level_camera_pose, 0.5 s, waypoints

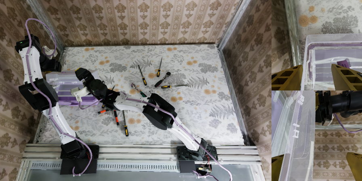R -319 731 498, -72 4 70, -3 -100 3, 93. L -499 774 570, 1 99 17, 100 0 -2, 45. Camera 954, -4 87 49, 100 5 0
R420683374428504570497400503093 L375693392501599517600500498045

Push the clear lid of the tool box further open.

R420685375429507570494400504093 L375692393501598519600500499030
